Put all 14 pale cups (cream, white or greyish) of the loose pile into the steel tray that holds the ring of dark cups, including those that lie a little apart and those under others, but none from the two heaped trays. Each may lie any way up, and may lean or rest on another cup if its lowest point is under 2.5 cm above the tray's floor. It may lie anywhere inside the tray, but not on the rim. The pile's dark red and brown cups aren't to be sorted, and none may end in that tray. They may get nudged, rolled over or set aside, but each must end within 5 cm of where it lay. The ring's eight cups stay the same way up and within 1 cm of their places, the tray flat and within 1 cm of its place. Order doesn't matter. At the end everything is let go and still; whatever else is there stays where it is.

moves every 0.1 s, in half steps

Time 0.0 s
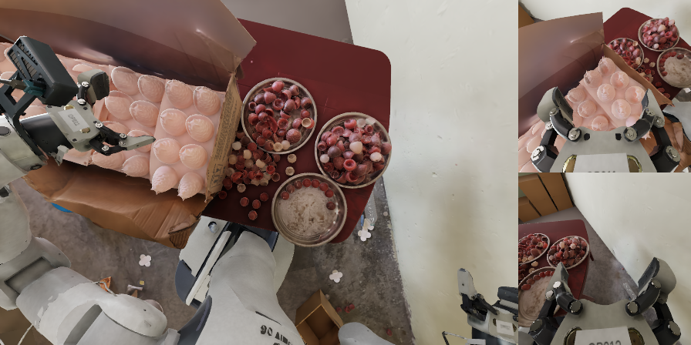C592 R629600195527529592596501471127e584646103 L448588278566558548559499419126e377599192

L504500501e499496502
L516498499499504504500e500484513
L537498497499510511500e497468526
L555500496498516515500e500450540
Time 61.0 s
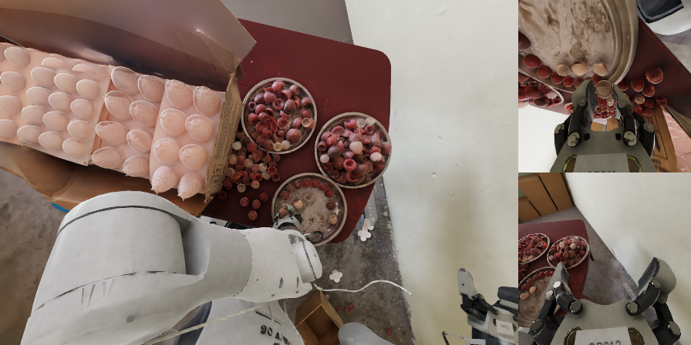C592 R629600195527529592596501471127e584646103 L524657210506598518409513460029e472540227

L513508473494494493500
L511512474494494493500
L511516474494494493500
L511518474494494493500
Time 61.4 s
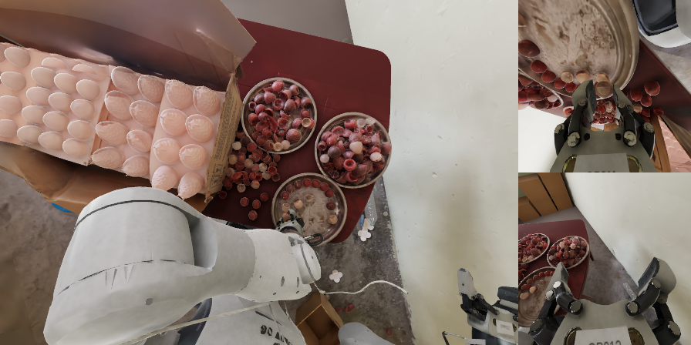C592 R629600195527529592596501471127e584646103 L526660206511598515412516455029e474542228

L510516476494494495500
L507522481
L507526488
L503530491
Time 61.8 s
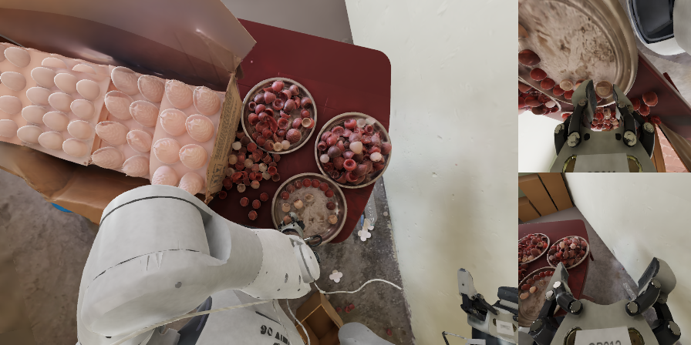C592 R629600195527529592596501471127e584646103 L528664202512598513413517453029e477546228

L502528493
L500526494
L501526498
L500518500
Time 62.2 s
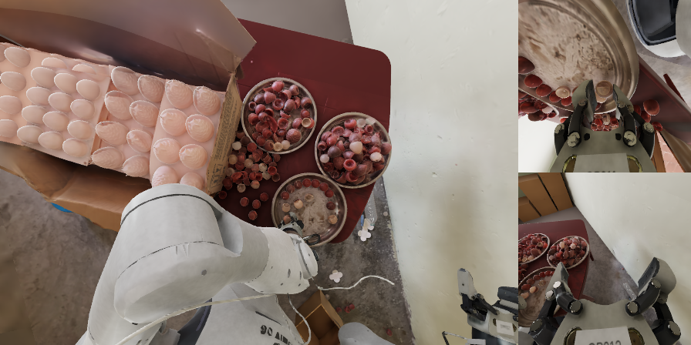C592 R629600195527529592596501471127e584646103 L528668202512598513413516453029e480549228

L500508500500500500514e510496491
L500502500500500500507e507492489
hold
hold
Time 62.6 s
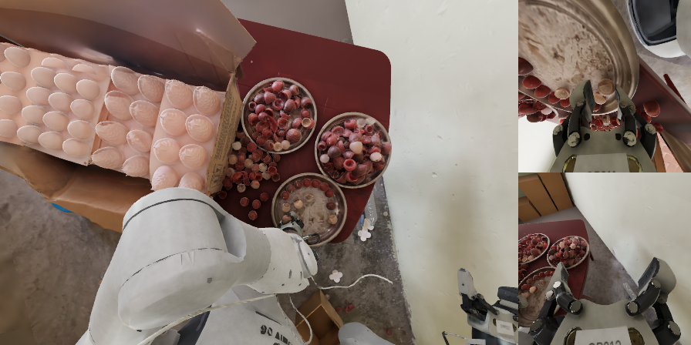C592 R629600195527529592596501471127e584646103 L528669202512598513413516453037e480548227

hold
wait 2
L499488498
L499476498
L499468498
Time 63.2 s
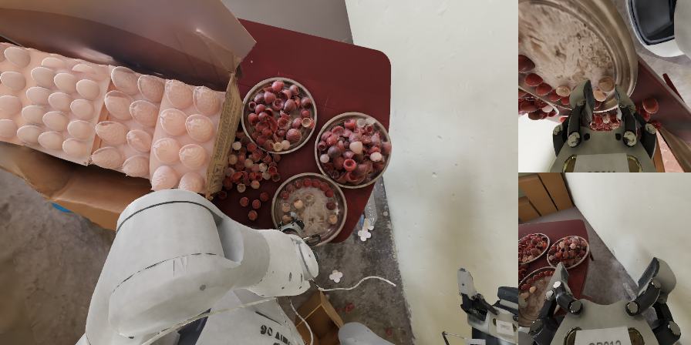C592 R629600195527529592596501471127e584646103 L528667202511599513413516453036e480547227

L499468498
L499468496
L499468496
L499470498
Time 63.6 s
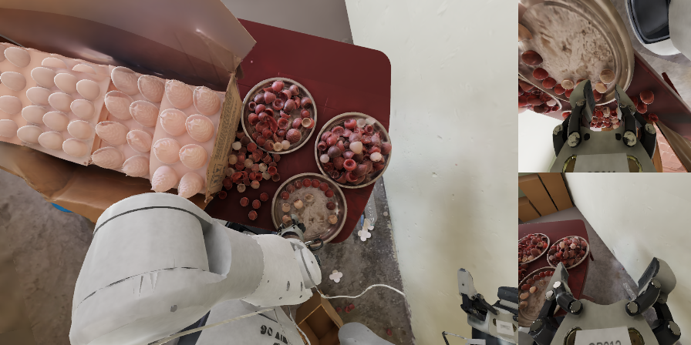C592 R629600195527529592596501471127e584646103 L528660201511599513413516453036e477543226

L499482498
L499494498
hold
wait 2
L501500502502502499500e500498500
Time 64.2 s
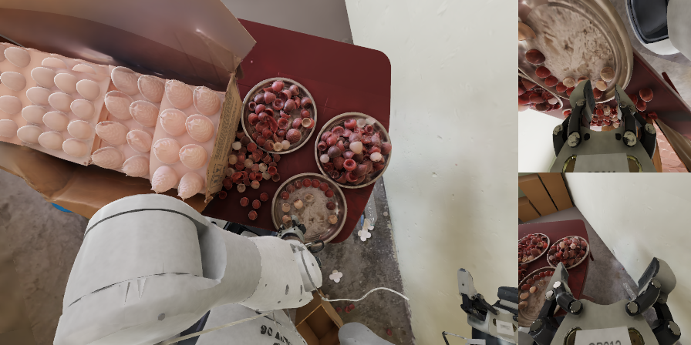C592 R629600195527529592596501471127e584646103 L528659201511598513413516453036e476541226

L498500509502510499500e498496499
L496502516504522501500e493492498
L487504527507532502500e491488497
L479506534508538506500e488484495
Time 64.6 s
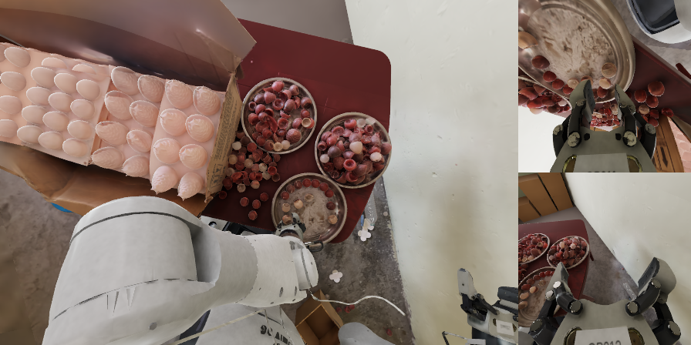C592 R629600195527529592596501471127e584646103 L527659204514598514406517471036e474539226

L466508540512542511500e488482495
L456506547513546515500e486482494
L444506550513544521500e484480494
L436502559516542524500e484480494
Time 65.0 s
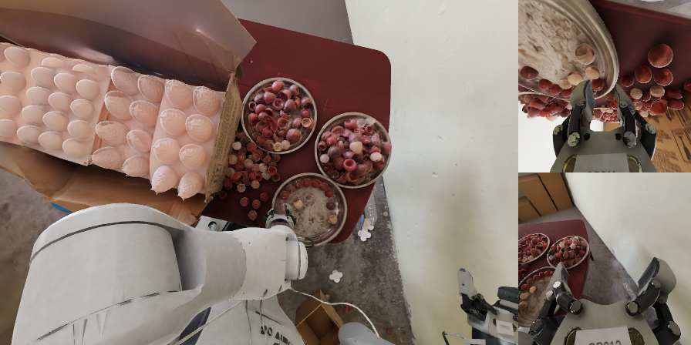C592 R629600195527529592596501471127e584646103 L519660212509598518400509501036e472536225

L431500561516540526500e483480493
L429496561514534527500e483482493
L432492560514526527500e486484494
L441488553513520523500e488486495
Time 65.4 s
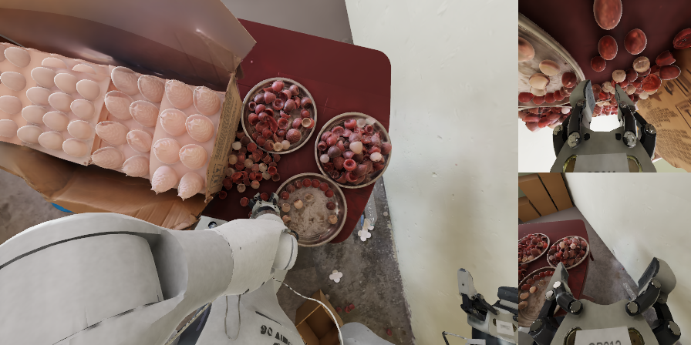C592 R629600195527529592596501471127e584646103 L505659226495596529405487528036e469533223

L456490541512516517500e491490497
L472494525507508510500e495494497
L488498510e498498499
L495498504
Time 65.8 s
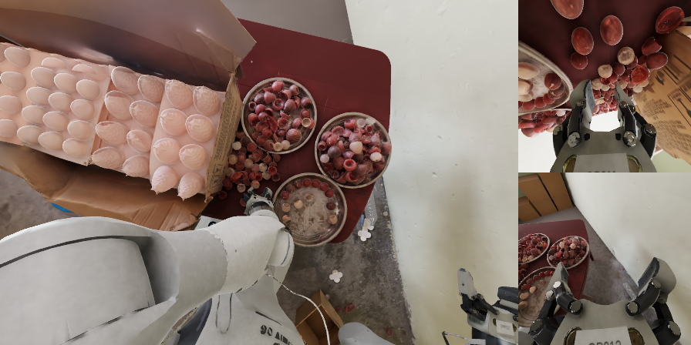C592 R629600195527529592596501471127e584646103 L500658230491594533408480533036e468532223

L499500502
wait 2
L497510505500500500492
L496520507500500500492
L498524507500500500495e528504489
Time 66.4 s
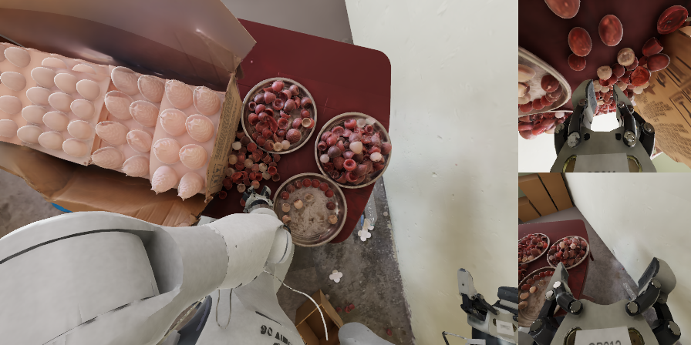C592 R629600195527529592596501471127e584646103 L500660231491594533408480533030e468533224

L498522507e532500482
L497516509
L498514509
L499514504
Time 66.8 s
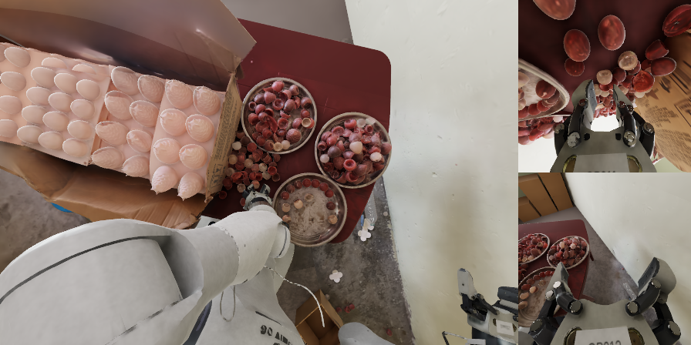C592 R629600195527529592596501471127e584646103 L499664232491594533408479533029e473534222

L499512504
L499512504e517504493
L501512504e518504490
L500510506
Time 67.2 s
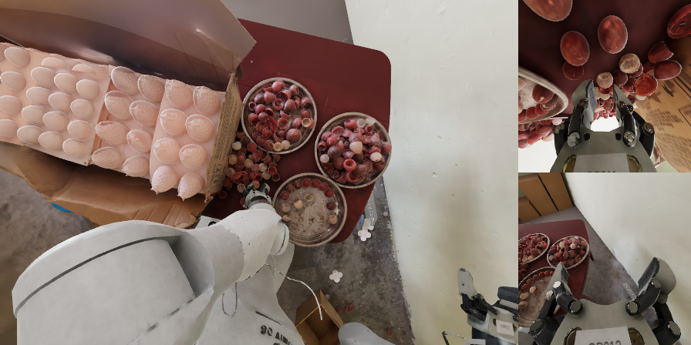C592 R629600195527529592596501471127e584646103 L499666233491594533408479533029e475535221

L499510504
L499510502
L499510504
L501510504
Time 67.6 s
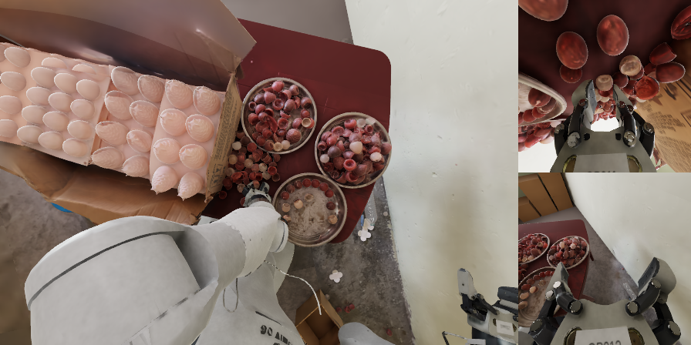C592 R629600195527529592596501471127e584646103 L499668233491594533408479533029e476536222

L501512504
L501512502
L499510504
L499510504
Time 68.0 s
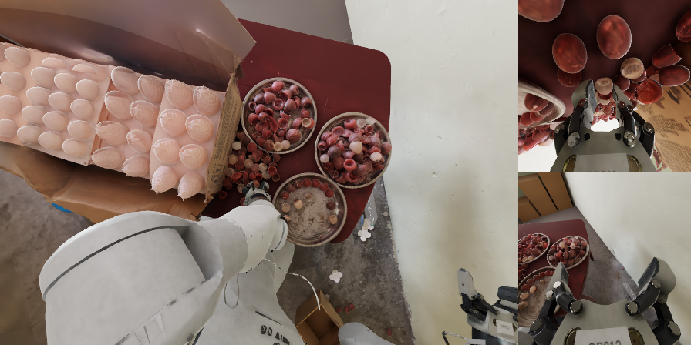C592 R629600195527529592596501471127e584646103 L499669234491594533408479533029e476537223

L499510504
L501506502
hold
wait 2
L500502500500500500494
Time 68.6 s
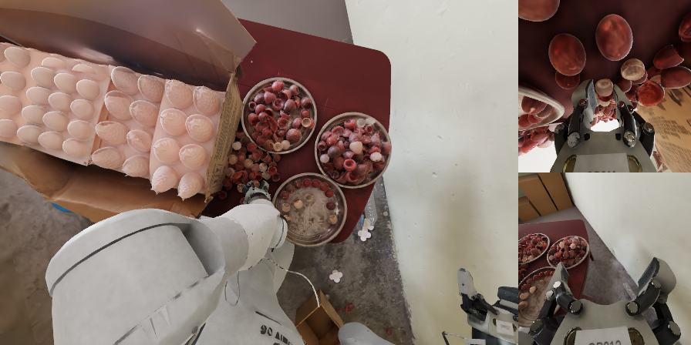C592 R629600195527529592596501471127e584646103 L499670234491594533408479533030e477538223

L500502500500500500494
L502502499500500500494
L502502499500500500504
hold
L503490497
L505478494
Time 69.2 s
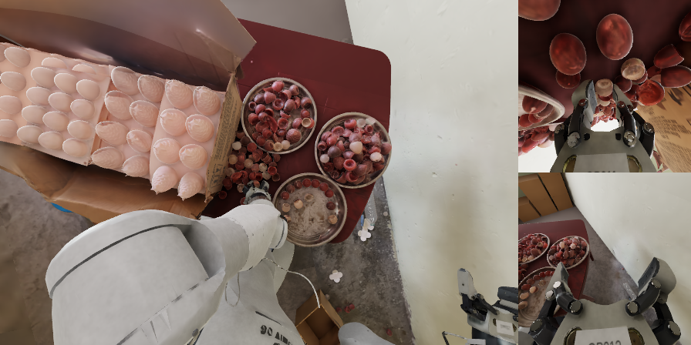C592 R629600195527529592596501471127e584646103 L499669234491594534408479533029e477538223

L506468492
L506468492
L505478494
L503478495
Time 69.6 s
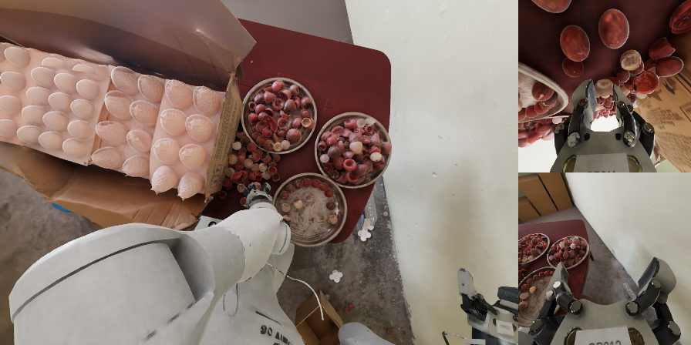C592 R629600195527529592596501471127e584646103 L500665233491594534408479533029e475533220

L502472493
L506468492
L507470494e496472474
L503482495e502480479
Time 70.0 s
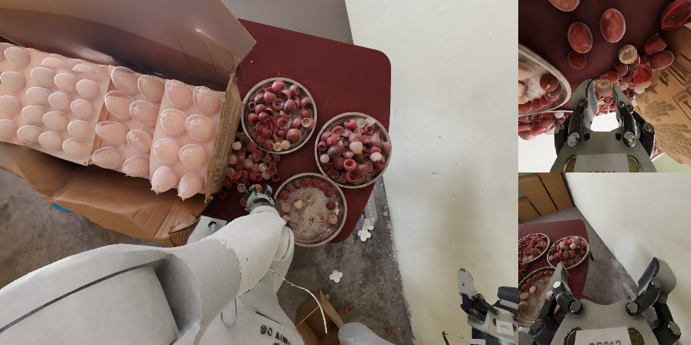C592 R629600195527529592596501471127e584646103 L501659232491594533408480533029e473530218

L500492500
hold
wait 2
L507498489498498499500
L516496483
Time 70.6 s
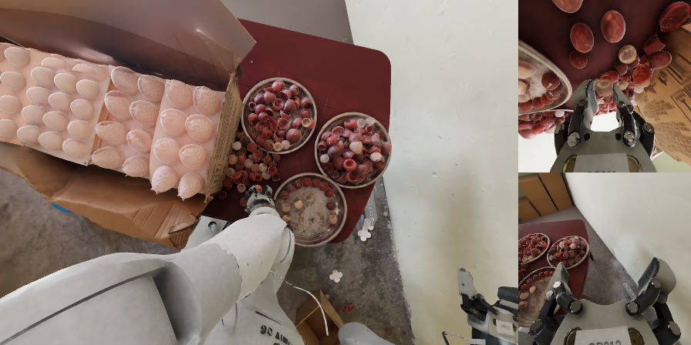C592 R629600195527529592596501471127e584646103 L501659231491594533407480532029e473529217

L523494478496500495500
L520496483
L520496482496498495500
L521496479496498495500
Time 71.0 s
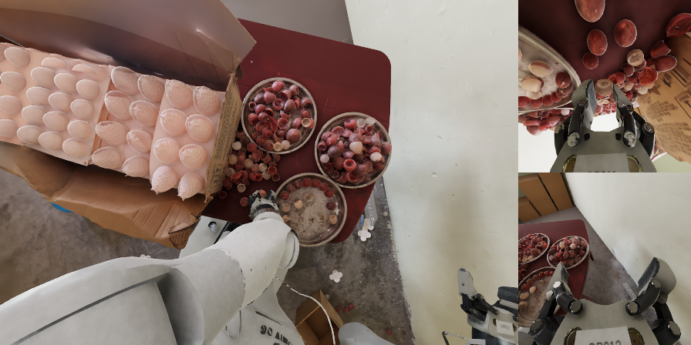C592 R629600195527529592596501471127e584646103 L504658227493595530407483532029e474528216

L525496478496498495500e511496486
L522498483e512496486
L522496483499498496500
L521496479498498494500
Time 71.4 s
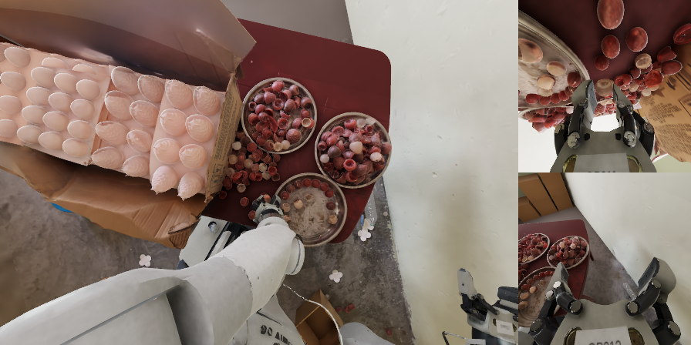C592 R629600195527529592596501471127e584646103 L509658223495596528406486530029e476528214

L523498478496498493500
L520498482
L520498482497498497500
L521498479496498495500
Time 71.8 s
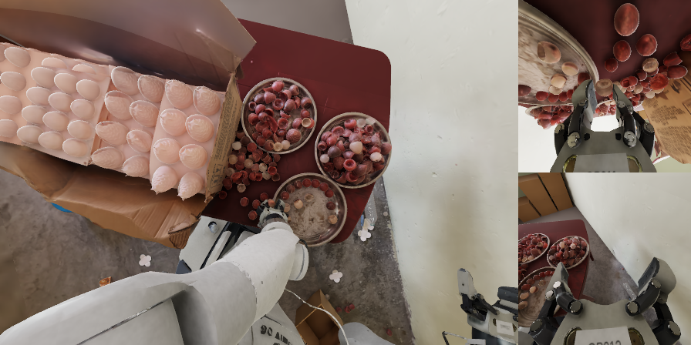C592 R629600195527529592596501471127e584646103 L512657219498597526405490529029e477528213

L522500477496498495500
L519500480
L519500480496500495500
L521498479496498495500
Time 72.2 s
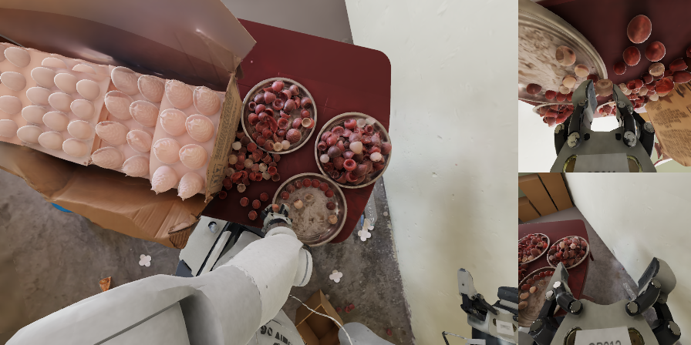C592 R629600195527529592596501471127e584646103 L516657215500597524404493527029e478528213

L522498475496498495500
L521500479
L519500480496498495500
L521500479496498495500
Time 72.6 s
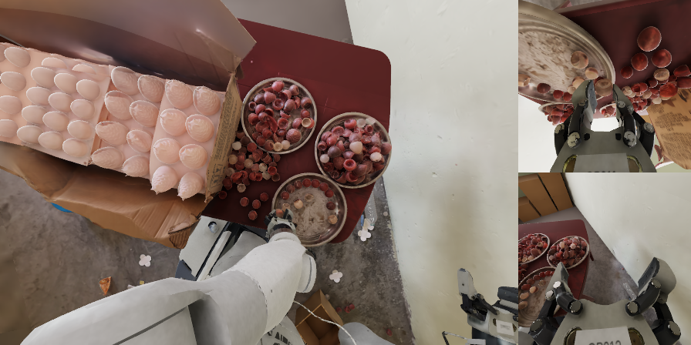C592 R629600195527529592596501471127e584646103 L519657211503598522404497526029e479529212

L522500477496498495500
L519500480
L519502480496498495500
L520502477494498495500
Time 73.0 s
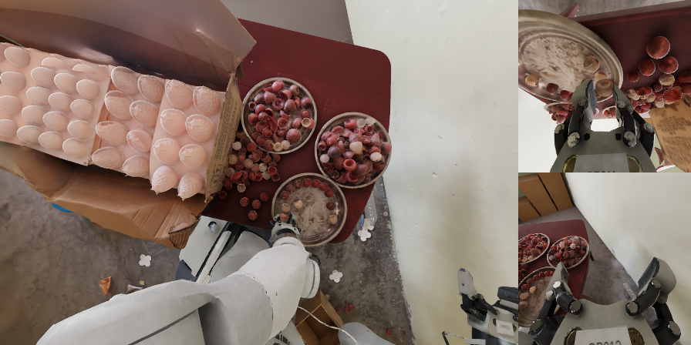C592 R629600195527529592596501471127e584646103 L523658207505598519403500525029e481529211

L522502477494498495500
L519502480
L519504480497498497500
L520504477496498495500
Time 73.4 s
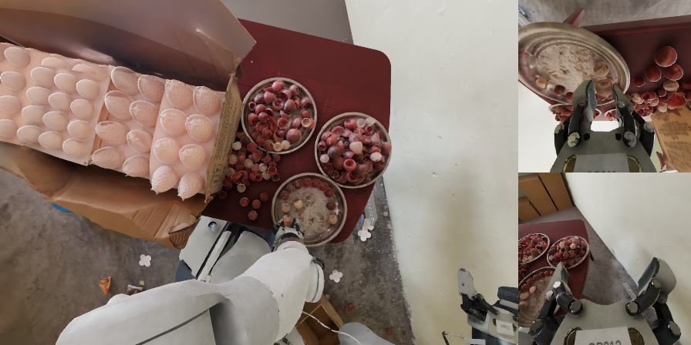C592 R629600195527529592596501471127e584646103 L526658203507598517403503523029e482531211

L522504477496498495500
L517504480497498497500
L520508482496498495500e507518515
L519512480496498495500e508524519
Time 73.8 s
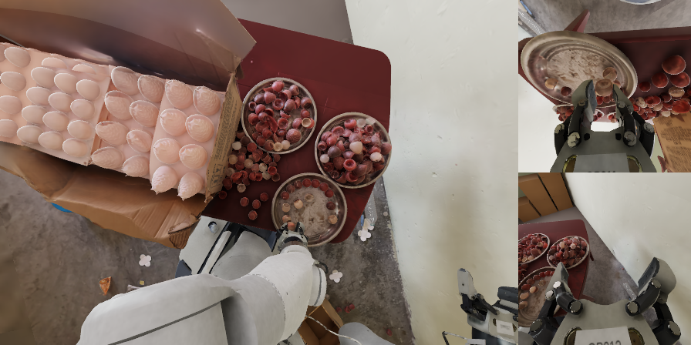C592 R629600195527529592596501471127e584646103 L529659200510598516403506522029e484532211

L520514475494498495500
L517510480496498495500
L512516486
L509524489
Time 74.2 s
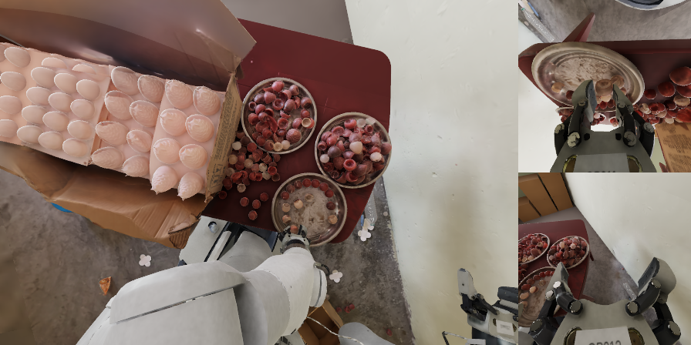C592 R629600195527529592596501471127e584646103 L532663196513598514403510520029e487537213

L507528489e515534516
L507522494e508534520
L504520493
L503520497
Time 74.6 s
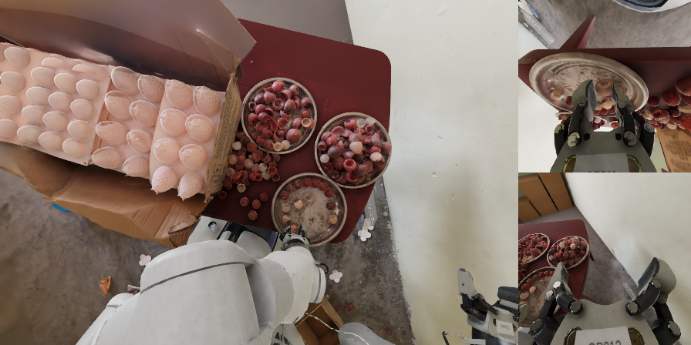C592 R629600195527529592596501471127e584646103 L533667194512598514402510520029e489541215

L502516499
L502508499500500500514e498516513
L502502501500500500507e496512514
hold
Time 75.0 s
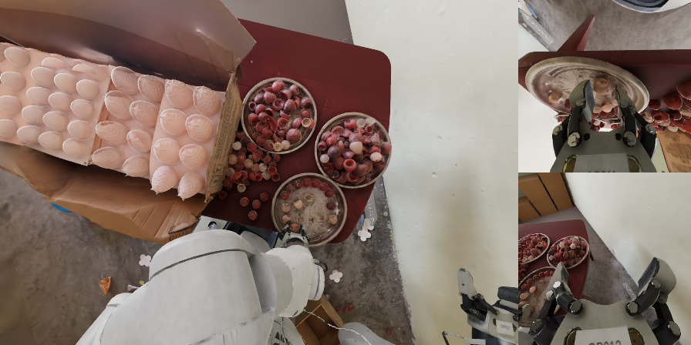C592 R629600195527529592596501471127e584646103 L533669194512598514402509520038e489544217

hold
hold
hold
hold
L499488498
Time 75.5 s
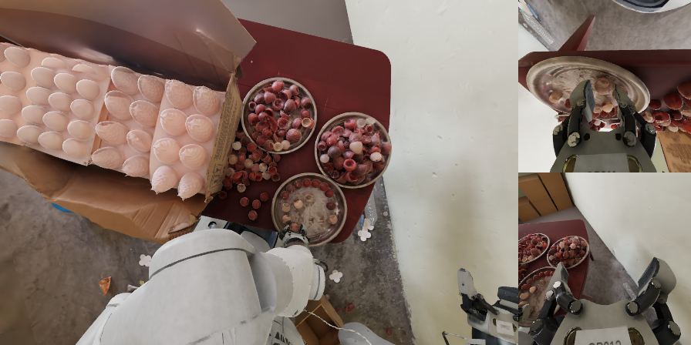C592 R629600195527529592596501471127e584646103 L533669194512598513402509520036e489544217

L499476498
L498468499
L498468499
L497470497e481486508
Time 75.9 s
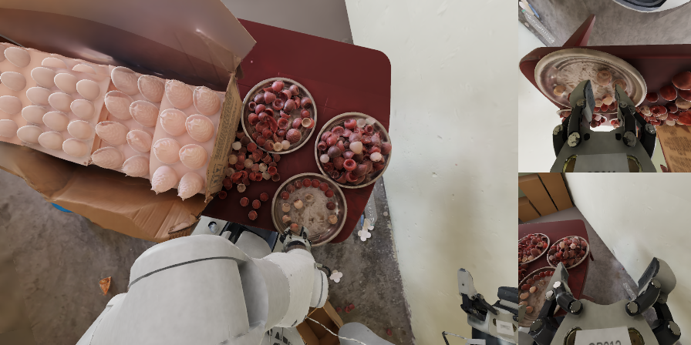C592 R629600195527529592596501471127e584646103 L533664194512598513402509520036e487540217

L497472497e481488508
L499484496
L499494498
hold
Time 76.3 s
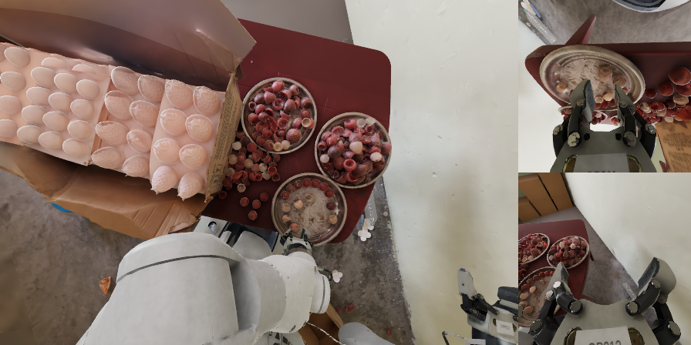C592 R629600195527529592596501471127e584646103 L533660194512598513403510520036e484539218

hold
L474502533506500505500e486494508
L411504606519498513500e449484530
L333504667530496522500e406476549
L282502664528494529500e381476555
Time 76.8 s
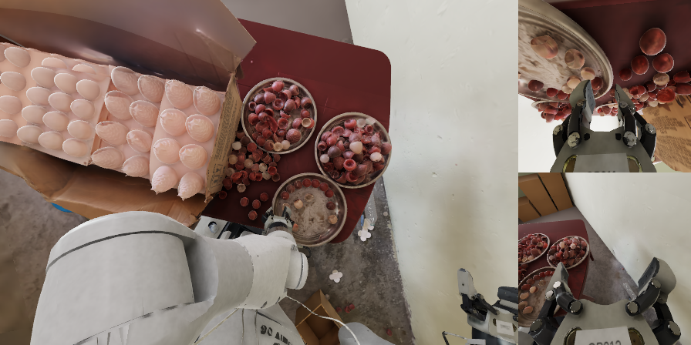C592 R629600195527529592596501471127e584646103 L512660217503596528402497521036e473536224

L284502613517492530500e384484544
L347502555508494520500e418494527
L432502516502496508500e464498511
L482500501
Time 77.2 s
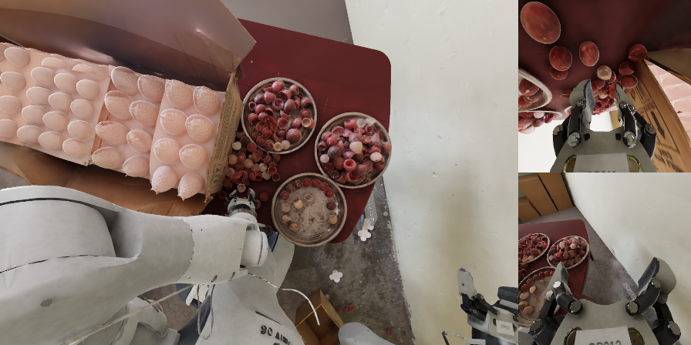C592 R629600195527529592596501471127e584646103 L487660228491594533403484517036e458534229

L500500500
hold
hold
L499510502
L497516505
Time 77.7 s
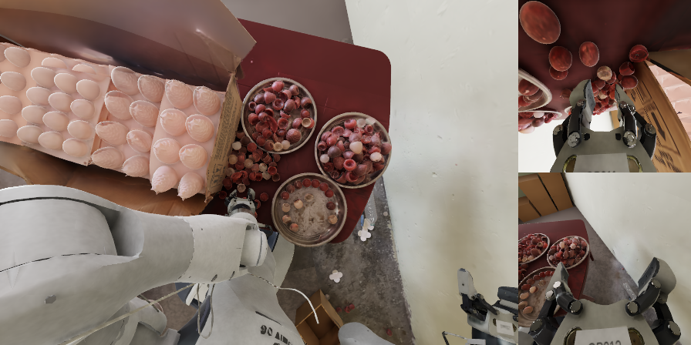C592 R629600195527529592596501471127e584646103 L487661228491594533403485517036e458535229

L498520507
L498518507
L498516507e516506499
L497514505e516504497
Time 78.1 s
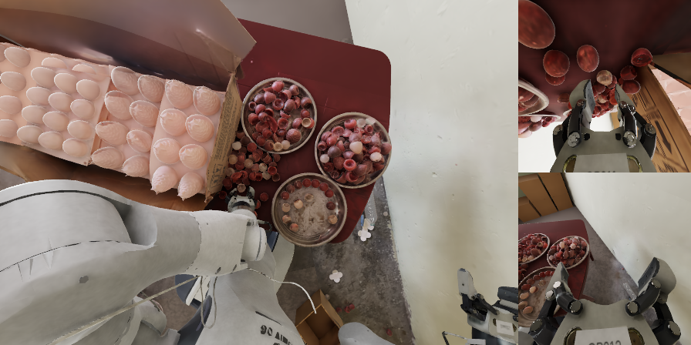C592 R629600195527529592596501471127e584646103 L487664229491594533403485517036e460537230

L498512507
L499512504
L499512504
L499510504
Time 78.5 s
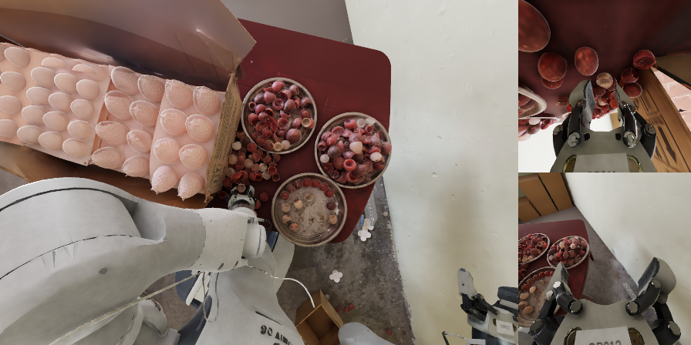C592 R629600195527529592596501471127e584646103 L487666230491594533403485517036e462538231

L499510504
L499510504
L499510504
L499510504
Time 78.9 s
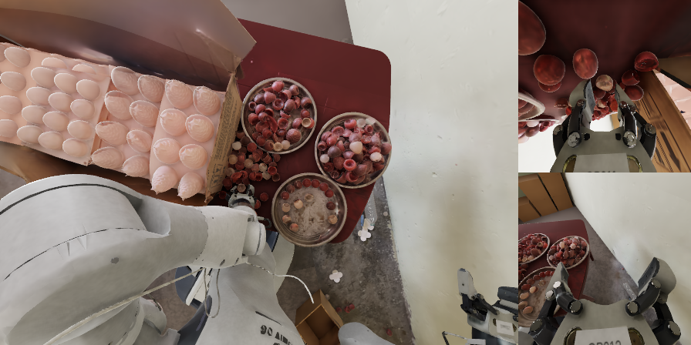C592 R629600195527529592596501471127e584646103 L486668230491594533403485517036e462540231

L499512504
L499512504
L499510504
L499508504
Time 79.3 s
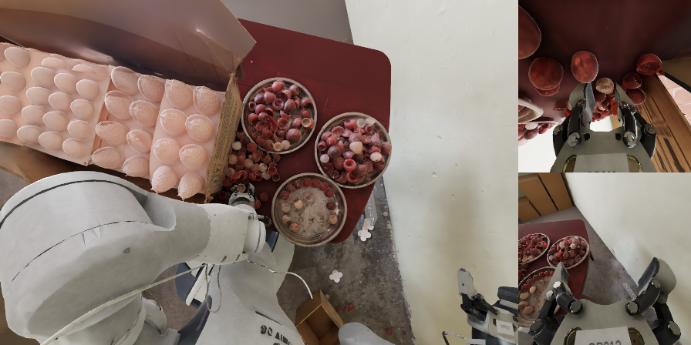C592 R629600195527529592596501471127e584646103 L486670231491594533403485517036e463541232

L499506502
hold
hold
hold
L499500502501500502494
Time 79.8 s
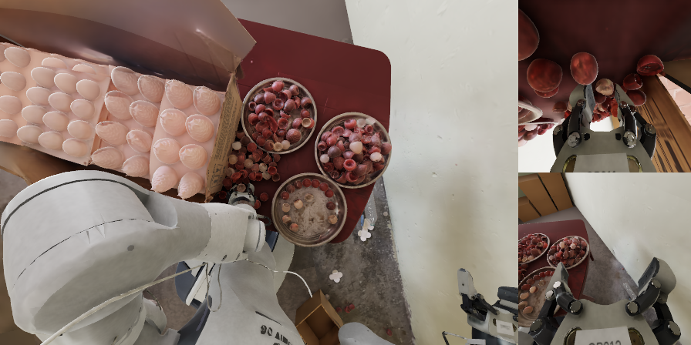C592 R629600195527529592596501471127e584646103 L486670231491594533403485517036e463542232

L501500502501500502494
L500500500500500500488
L499500498500500500488
L499500498500500500488
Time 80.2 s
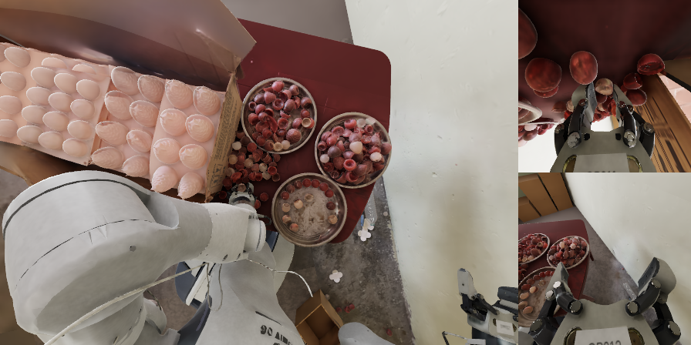C592 R629600195527529592596501471127e584646103 L486670231491594534403484517029e464542232

L499500498500500500494
L499500498500500500494
L501488498500500500494
L505476494500500500504
